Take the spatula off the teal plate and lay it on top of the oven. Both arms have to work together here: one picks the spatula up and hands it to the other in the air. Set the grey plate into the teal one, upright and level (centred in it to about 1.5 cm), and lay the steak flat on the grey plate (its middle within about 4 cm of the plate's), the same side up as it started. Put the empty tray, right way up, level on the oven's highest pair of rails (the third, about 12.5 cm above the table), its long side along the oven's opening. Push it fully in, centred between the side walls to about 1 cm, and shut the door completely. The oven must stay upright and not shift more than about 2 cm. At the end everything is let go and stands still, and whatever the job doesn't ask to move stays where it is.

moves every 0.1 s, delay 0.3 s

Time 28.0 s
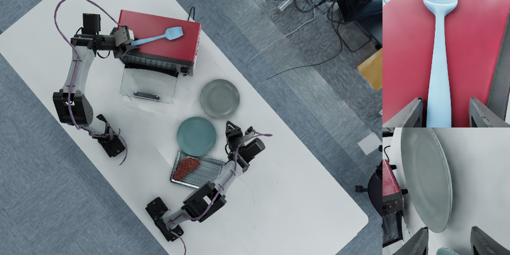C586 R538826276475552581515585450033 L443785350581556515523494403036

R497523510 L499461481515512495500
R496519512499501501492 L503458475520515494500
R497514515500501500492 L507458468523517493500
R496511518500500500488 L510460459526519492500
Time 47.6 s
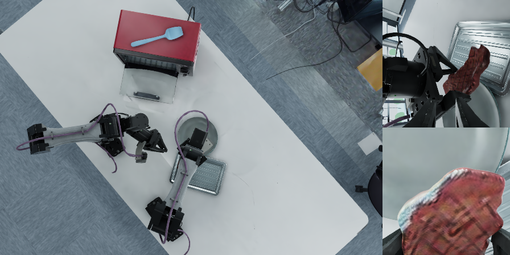C586 R499820245500600503565502424066 L471790244572545447440579487015

R509511528
R507516525
R506520521498499501490
R506524522
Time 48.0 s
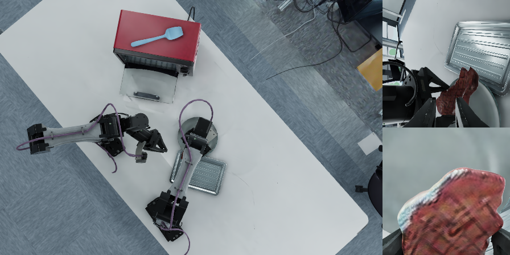C586 R503820255500600503565502424066 L471790244572545447440579487015

R504524519
R502523514
R501523509
R499523505500499500490
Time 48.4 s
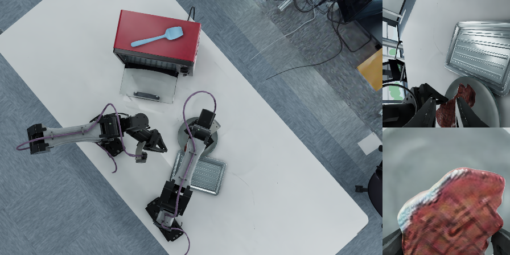C586 R505824261499600502565502424066 L471790244572545447440579487015

R498523503
R497523501
R496525497497499501490
R495525495496499501490
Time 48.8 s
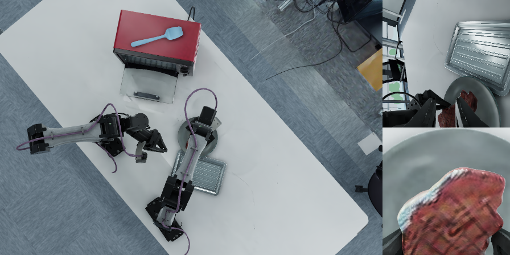C586 R507826264500600503565503424066 L471790244572545447440579487015

R495527493495499502490
R494526493495499502490
R495523494496499502490
R495520494496499501490
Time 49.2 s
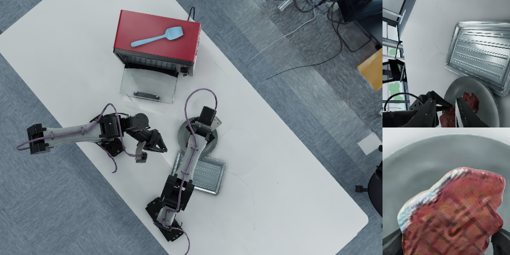C586 R507829264500600504565503424066 L471790244572545447440579487015

R495518495497499501490
R495517495497499501490
R495517495497499501490
R495516496497499501490
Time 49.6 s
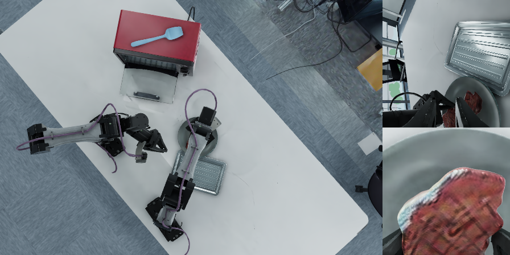C586 R507830264500600503565503424066 L471790244572545447440579487015

R496513496497499501490
R497510498
R499504499
hold
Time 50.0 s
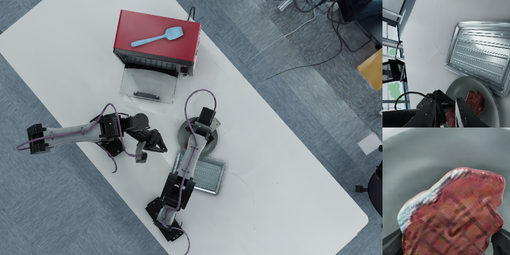C586 R506833263499600502566502425066 L471790244572545447440579487015

hold
R500501500500500500516
R500501499499500500516
R499500497499500501515
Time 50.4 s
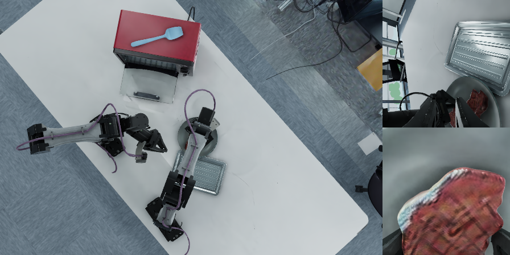C586 R505834263499600501566501425066 L471790244572545447440579487015

R498499495498500501500
R498483494498499501500 L507507495506502498500
R498468493497497501500 L513514490511505496500
R499461494498497501500 L515516489513505495500
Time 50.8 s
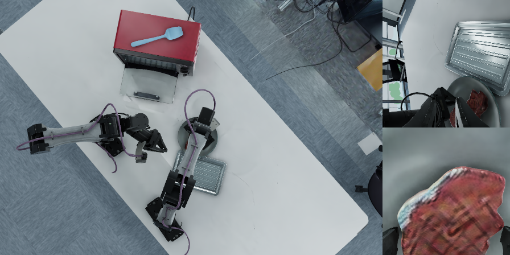C586 R505835263499600501566501425081 L471790244572545447440579487015

R507453491501491500500 L516523488514506496500
R513451483502486499500 L515528486515506497500
R516449478503483499500 L514529484514508497500
R524451473504483499500 L513533483514508498500
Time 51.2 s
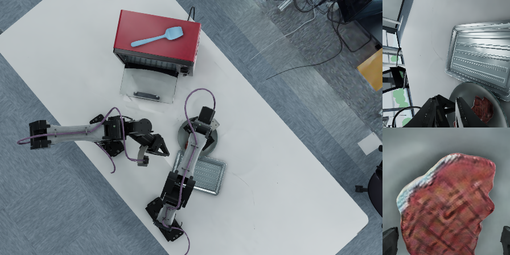C586 R505831261497600497567499426081 L473793240569548446442581498015

R527457468504483498500 L512534483514508499500
R526464465503483499500 L511533482514508499500
R524472460502482499478 L510532482514509499500
R524477460502482499478 L512530482514509499500
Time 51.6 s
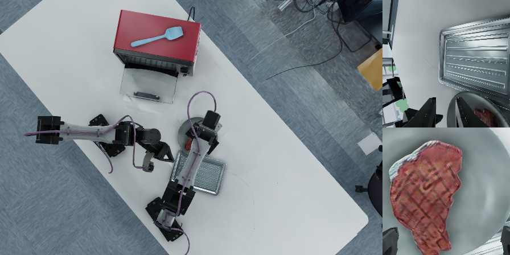C586 R509821256497600498576501435081 L477801233563554445443581515015

R524479460502482499488 L513527482514509498500
R526482461503482498478 L513521482511508498500
R526486462503481497478 L511518484509507499500
R526489463503481497488 L509518485507506500500
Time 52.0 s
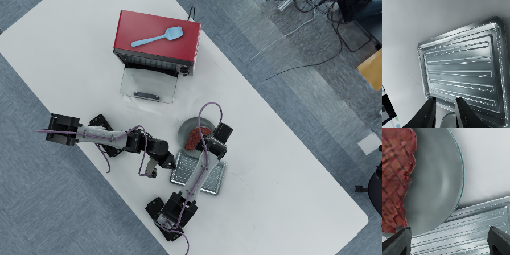C586 R518816244497600498584502446060 L478813226554564446443576532015

R527495467504481496500 L507512491505504500500
R526499471504482496500 L505507497503502499500
R522501475504484496500 L504502501
R520499481504486495500 L503501501
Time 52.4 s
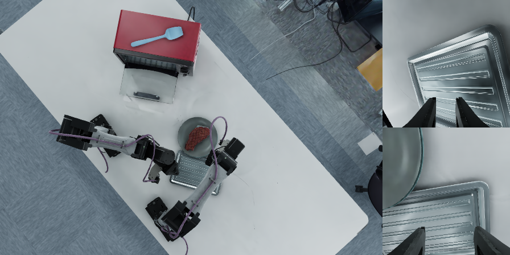C586 R526816230496600498592503460038 L481820219548569447446571544015

R514500488504490495500 L503502501
R509500493504493496500 L502502501
R506499496503496496500 L502502501
R505497497503497496500 L501502501
